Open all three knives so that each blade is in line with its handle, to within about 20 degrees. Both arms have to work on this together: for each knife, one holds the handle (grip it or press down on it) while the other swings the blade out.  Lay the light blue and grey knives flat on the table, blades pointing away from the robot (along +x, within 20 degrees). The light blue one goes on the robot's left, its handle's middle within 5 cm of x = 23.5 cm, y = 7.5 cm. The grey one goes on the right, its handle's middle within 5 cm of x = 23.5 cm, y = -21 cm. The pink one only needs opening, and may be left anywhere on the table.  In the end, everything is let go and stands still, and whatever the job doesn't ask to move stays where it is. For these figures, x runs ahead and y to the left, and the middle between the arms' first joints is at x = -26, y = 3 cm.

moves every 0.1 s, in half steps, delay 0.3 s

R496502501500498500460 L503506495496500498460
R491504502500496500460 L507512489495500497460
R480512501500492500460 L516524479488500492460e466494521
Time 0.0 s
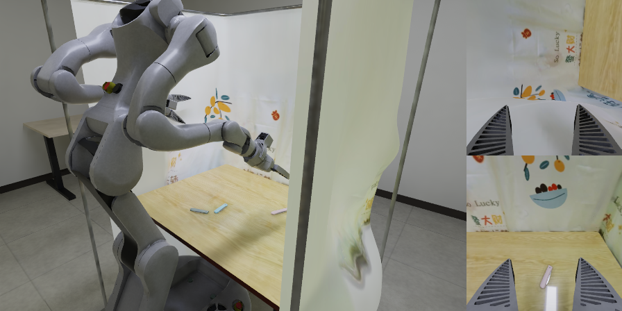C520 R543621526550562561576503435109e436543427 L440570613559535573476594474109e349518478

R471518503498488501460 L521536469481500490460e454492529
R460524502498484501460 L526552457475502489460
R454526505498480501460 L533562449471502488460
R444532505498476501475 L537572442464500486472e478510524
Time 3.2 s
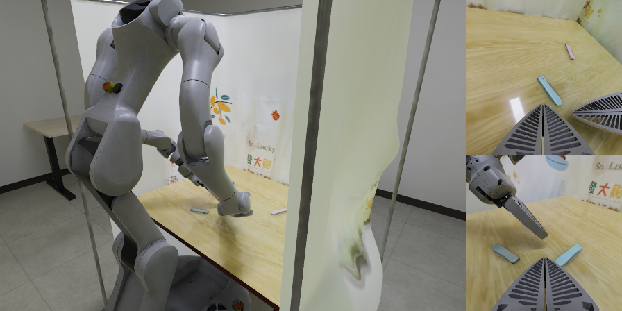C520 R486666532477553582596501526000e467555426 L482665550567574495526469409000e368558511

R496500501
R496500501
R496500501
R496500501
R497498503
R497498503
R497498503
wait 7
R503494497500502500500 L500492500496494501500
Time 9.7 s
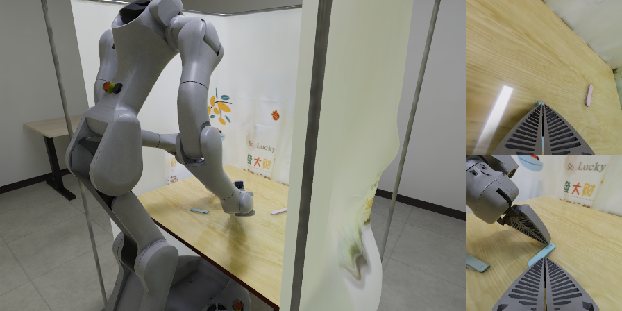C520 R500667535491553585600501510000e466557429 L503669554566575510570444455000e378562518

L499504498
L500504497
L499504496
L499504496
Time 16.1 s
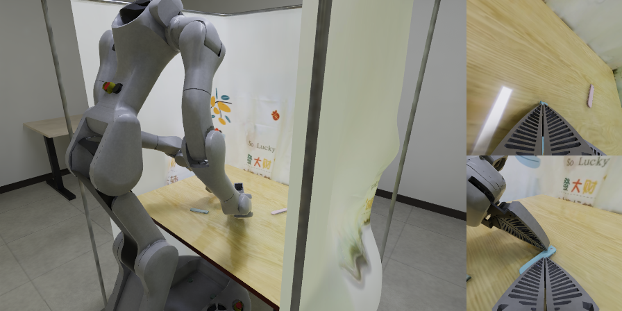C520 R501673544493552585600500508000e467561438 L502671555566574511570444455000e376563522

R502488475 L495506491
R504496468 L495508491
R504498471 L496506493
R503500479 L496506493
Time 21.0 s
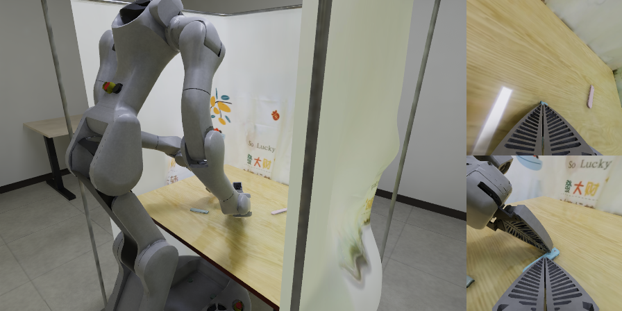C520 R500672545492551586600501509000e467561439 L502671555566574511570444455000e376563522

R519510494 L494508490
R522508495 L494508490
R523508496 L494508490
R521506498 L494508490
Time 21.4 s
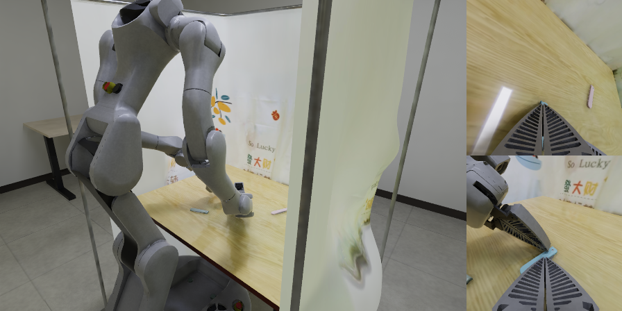C520 R501672544492551586600501509000e468561439 L502671555566574511570444455000e376563522

R520506499 L494508490
R517506499 L494508490
R512506498 L494508490
R510506499 L494508490
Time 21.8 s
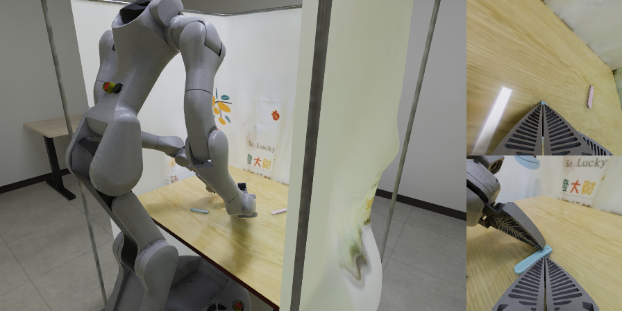C520 R505672544492551585600501509000e470562439 L502671555566574511570444455000e376563522

R510506499 L494508490
R507506499 L494508490
R507504499 L494508490
R507504499 L494508490
R507506499 L494508490
R506506498 L494508490
R504506499 L494508490
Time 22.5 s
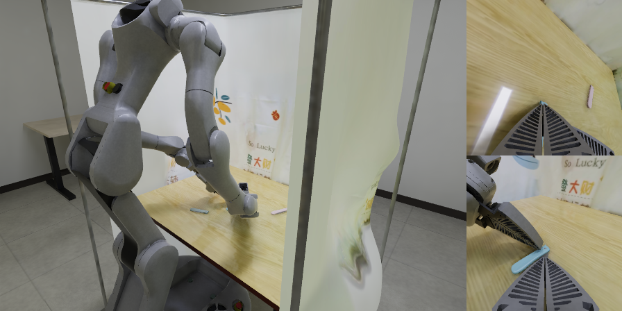C520 R505672544492551585600501509000e471562440 L502671555566574511570444455000e376563522

R504502499 L494508490
R503498497 L494508490
R502496499 L494508490
R499496498 L494508490
R500496500 L494508490
R502498499 L494508492
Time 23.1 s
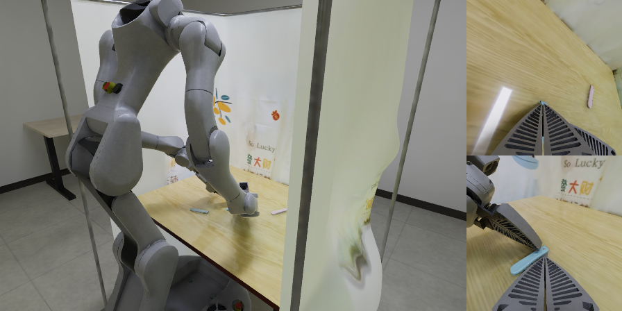C520 R506671544492552585600501509000e470562439 L502671555566574511570444455000e376563522

R500498497 L494506492
R496500495 L495506491
R495502494 L495506491
R495502494 L494506492
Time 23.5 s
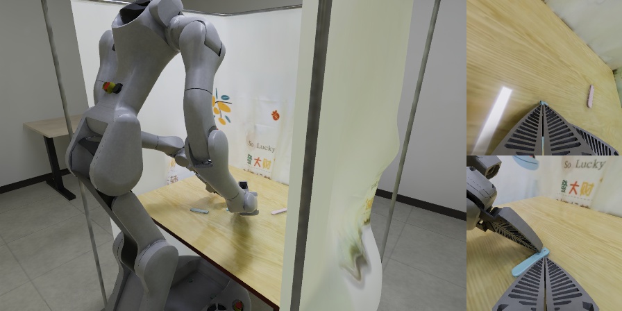C520 R505670544492552585600501509000e469561438 L502671555566574511570444455000e376563522

R495500497 L494506492
R493500498 L495506491
R492500496 L495506491
R492500496 L494506492
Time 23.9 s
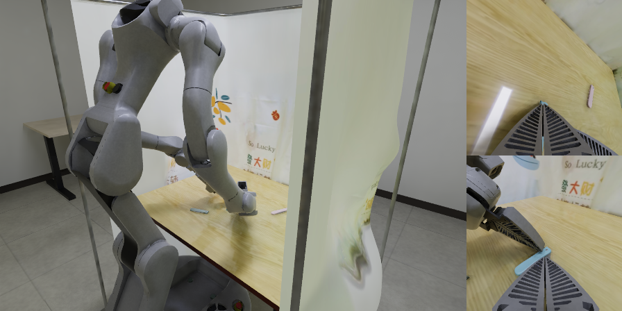C520 R504670543492552585600501509000e469561437 L502671555566574511570444455000e376563522

R492502496 L494506492
R493504498 L494506492
R492504499 L495506491
R490504501 L495506491
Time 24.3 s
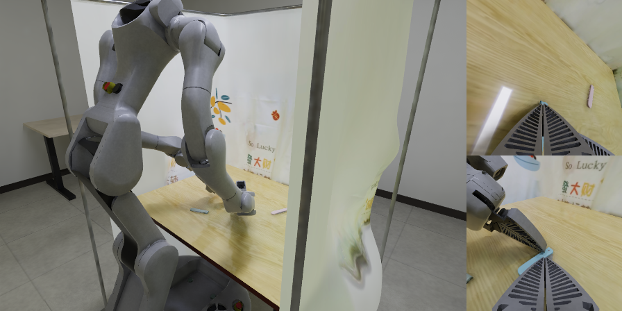C520 R503670542492551585600501509000e468560436 L502671555566574511570444455000e376563522

R488504502 L494506492
R487504503 L494506492
R484504503 L494506492
R484504503 L495506491
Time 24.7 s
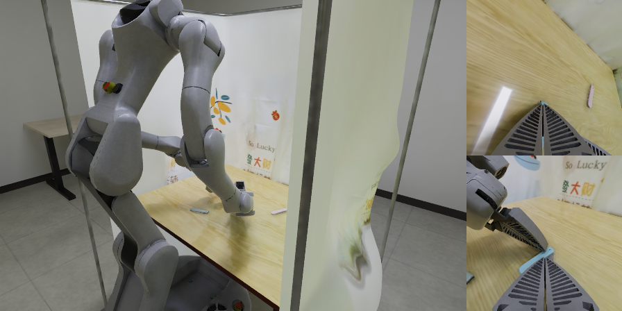C520 R502670542493552585600501508000e467560436 L502671555566574511570444455000e376563522

R484504503 L495506491
R485504504 L494506492
R487506503 L494506492
R488510502 L494506492
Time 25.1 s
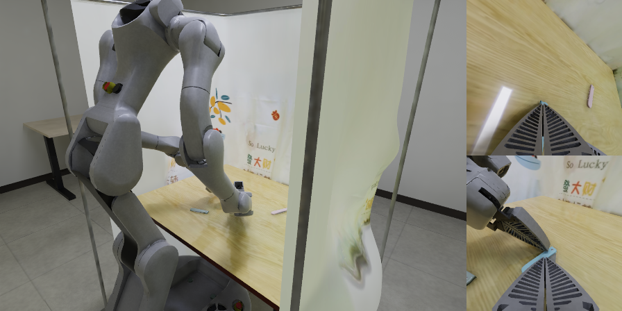C520 R501670542493552585600501508000e466560436 L502671555566574511570444455000e376563522

R493506504 L494506492
R498502507 L495506491
R498502507 L495506491
R501502504 L494506492
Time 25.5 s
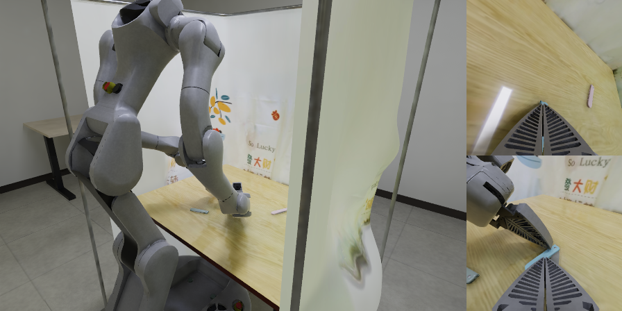C520 R499672542492552585600501508000e466560436 L502671555566574511570444455000e376563522

R503502503 L494506492
L494506492
R503500503 L494506492
R504500502 L495506491
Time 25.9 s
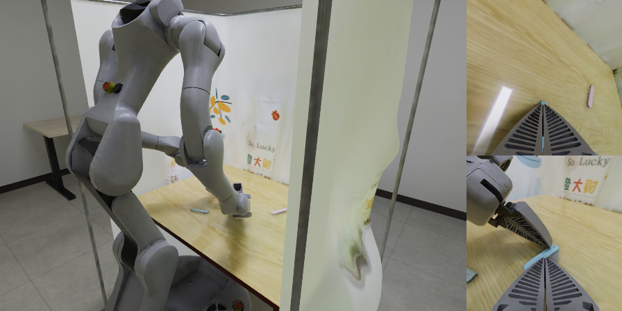C520 R500672542493552585600501508000e467560437 L502671555566574511570444455000e376563522

R507500502 L495506491
R507498502 L494506492
R508498504 L494506492
R510498502 L494506492
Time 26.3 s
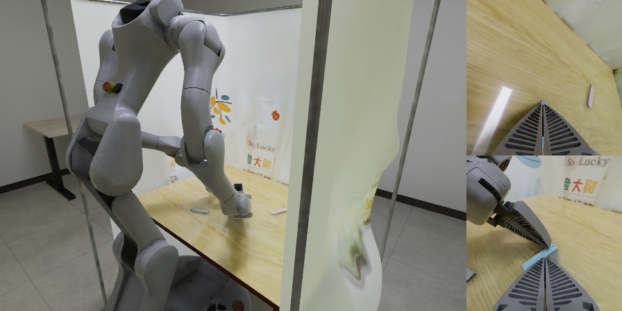C520 R501672542492552585600501509000e467561437 L502671555566574511570444455000e376563522

R513498502 L494506492
R513500502 L494506492
R510500502 L494506492
R511498504 L495506491
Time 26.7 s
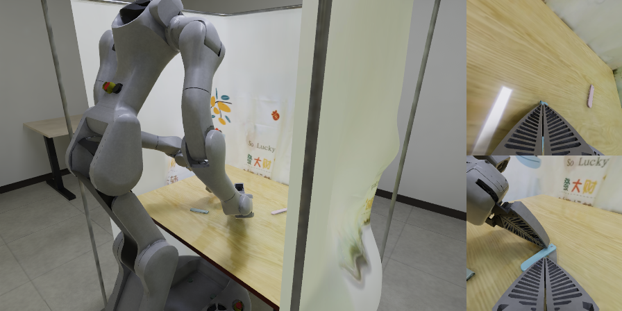C520 R502672542492552585600501509000e468561437 L502671555566574511570444455000e376563522

R511498504 L495506491
R512498505 L494506492
R512500505 L494506492
R512500505 L494506492
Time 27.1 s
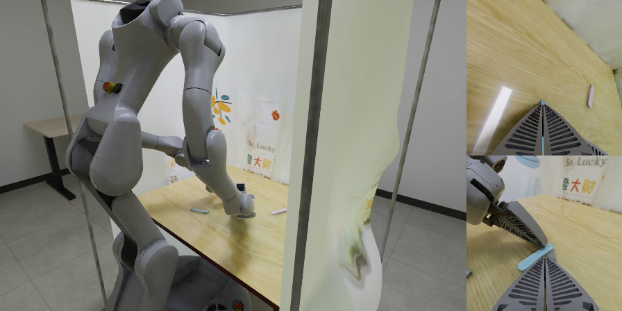C520 R503672542492552585600501509000e469561438 L502671555566574511570444455000e376563522

R510498505 L494506492
R510498505 L494506492
R510498505 L495506494
R511500507 L495506491
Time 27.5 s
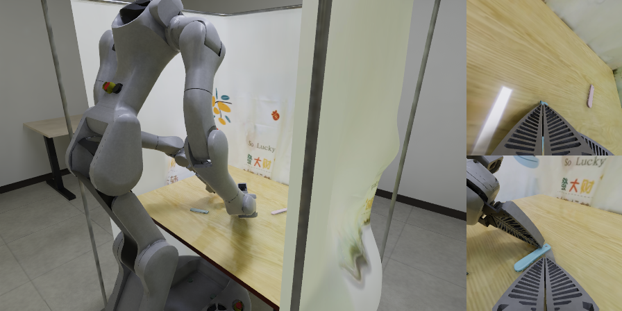C520 R505672542492552585600501509000e470561438 L502671555566574511570444455000e376563522

R511500507 L495506491
R512500505 L495506494
R512500505 L495506494
R511500507 L494506492
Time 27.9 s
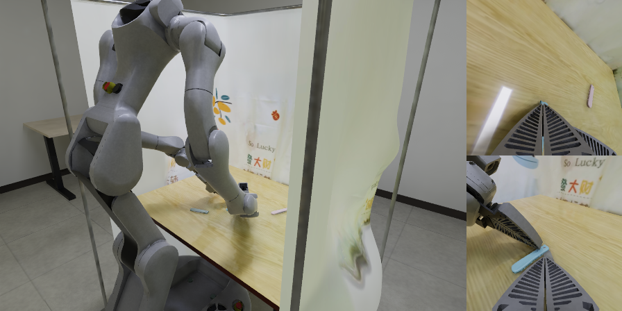C520 R506672543492552585600501509000e470561439 L502671555566574511570444455000e376563522

R511500507 L495506491
R511500507 L495506491
R511502507 L495506494
R511502507 L495506494
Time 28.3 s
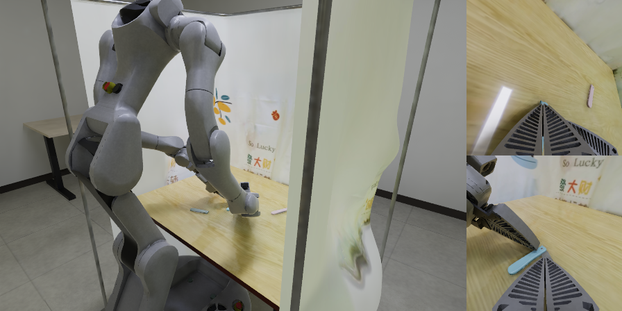C520 R507672544492552585600501509000e471562439 L502671555566574511570444455000e376563522

R511500507 L494506492
R508500506 L495506491
R508500506 L495506491
R509500508 L495506494
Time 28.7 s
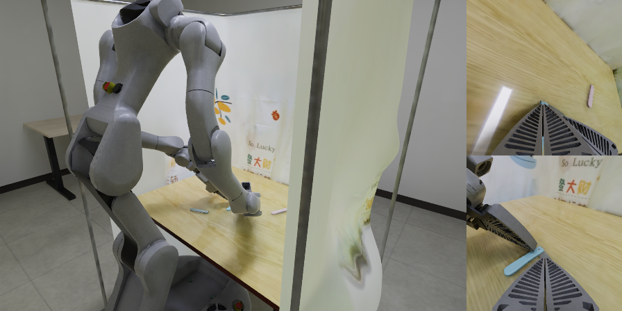C520 R509672544492552585600501509000e472562440 L502671555566574511570444455000e376563522

R509500508 L495506494
R509500508 L494506492
R509502508 L495506491
R509500508 L495506491
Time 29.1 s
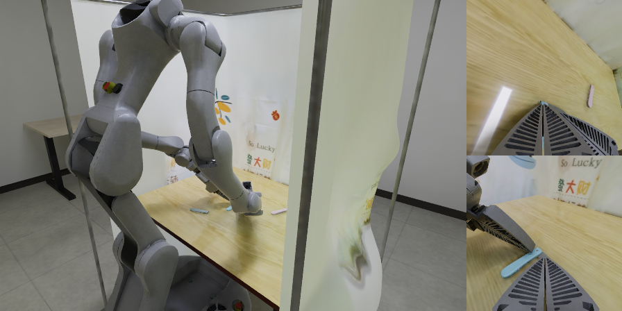C520 R510672545492552585600501509000e473562441 L502671555566574511570444455000e376563522

R508500506 L495506494
R506500508 L495506494
R508500509 L494506492
R508500509 L495506491
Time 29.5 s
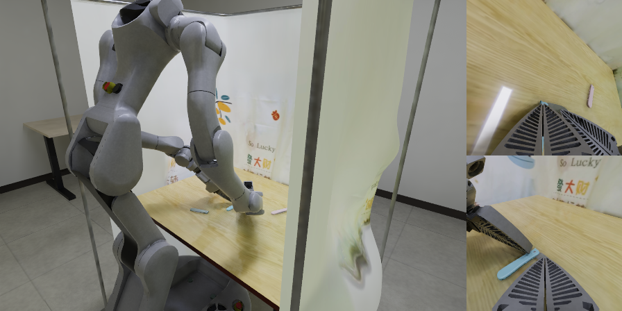C520 R511672546492552585600501509000e473563442 L502671555566574511570444455000e376563522

R508500509 L496506493
R508500509 L495506494
R506500510 L494506492
R505500509 L495506491
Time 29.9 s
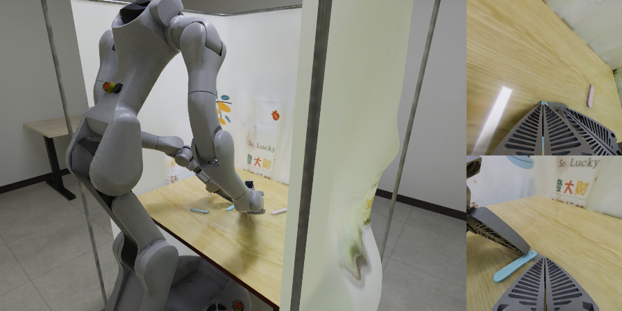C520 R512672547492552585600501509000e474563442 L502671555566574511570444455000e376563522

R505502509 L495506494
R503502510 L495506494
R503500513 L495506491
R500500513 L495506491
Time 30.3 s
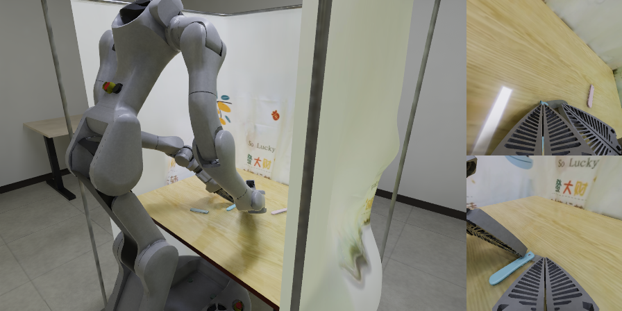C520 R514672548493552585600500509000e475563443 L502671555566574511570444455000e376563522

R500500513 L495506494
R499500511 L495506494
R499502511 L494506492
R496502511 L494506492
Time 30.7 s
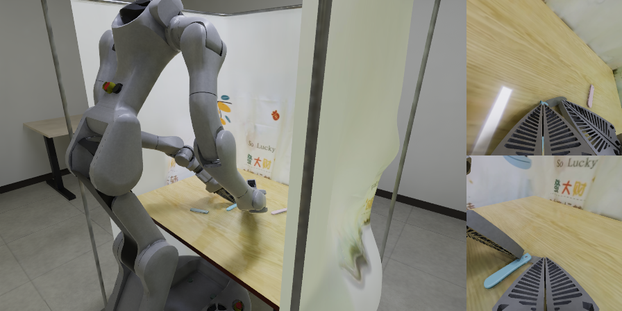C520 R515671550493552585600500508000e475564445 L502671555566574511570444455000e376563522

R495500512 L496506493
R493500514 L495506494
R495500515 L494506492
R496502514 L495506491
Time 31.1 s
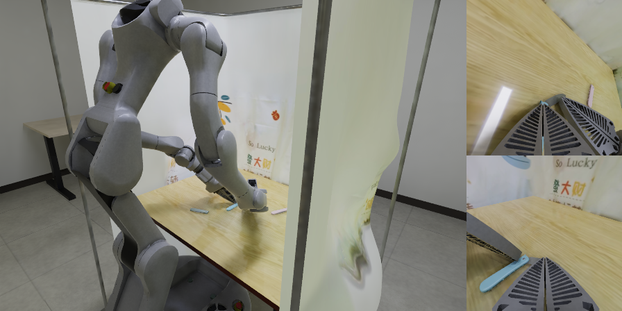C520 R516672551493552585600500508000e476564445 L502671555566574511570444455000e376563522

R496502514 L495506494
R495502512 L495506494
R495502512 L495506491
R495502512 L494506492
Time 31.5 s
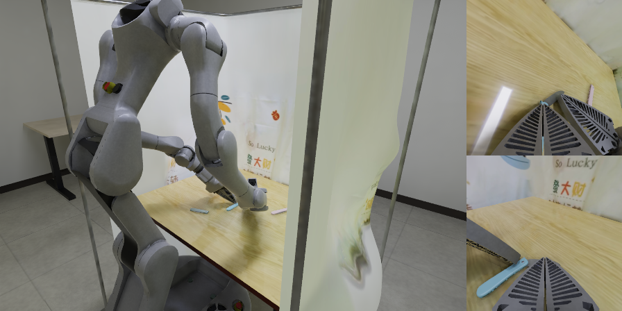C520 R516671553493552585600501508000e476564446 L502671555566574511570444455000e376563522

R495502512 L495506494
R495502512 L495506494
R493502514 L494506492
R493502514 L494506492
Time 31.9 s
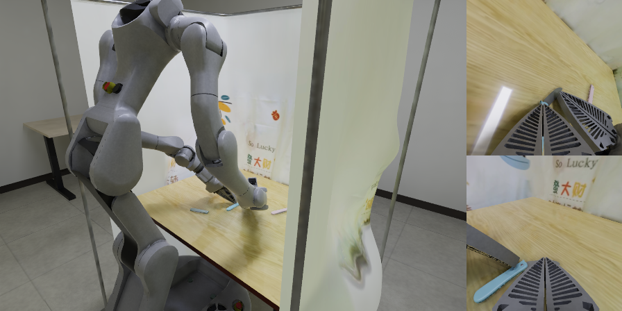C520 R516671554493552585600501508000e476564447 L502671555566574511570444455000e376563522

R496502511 L496506493
R496502511 L496506493
R493502511 L494506492
R493502511 L494506492
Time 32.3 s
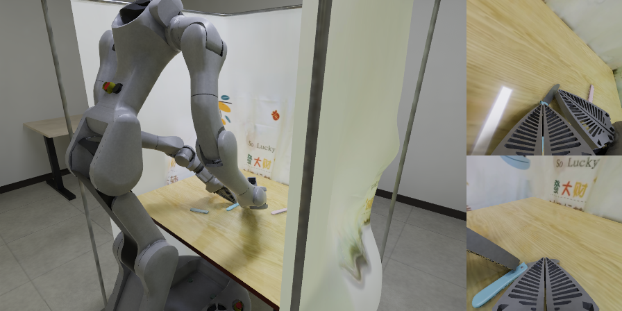C520 R515671556492552585600501508000e476565448 L502671555566574511570444455000e376563522

R493502514 L495506494
R495502515 L495506494
R495502512 L495506491
R495502510 L494506492
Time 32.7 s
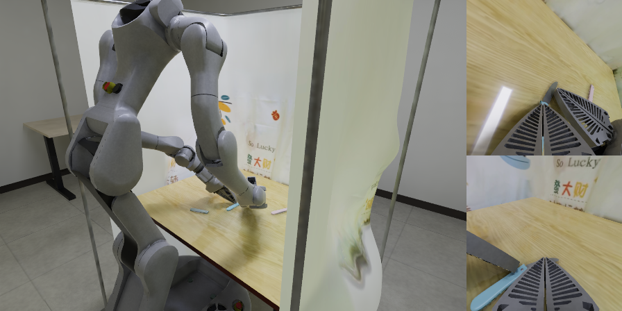C520 R515671557492552585600501508000e476565449 L502671555566574511570444455000e376563522

R492502509 L495506494
R492502512 L495506494
R492502512 L494506492
R495502510 L494506492
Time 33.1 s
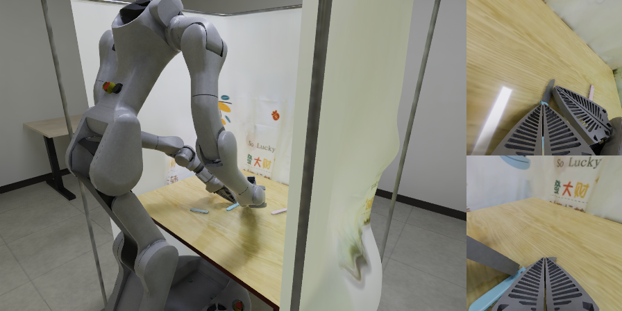C520 R514672558493552585600501508000e476565449 L502671555566574511570444455000e376563522

R497500505 L496506493
R497498505 L496506493
R497496503 L494506492
R496498498 L494506492
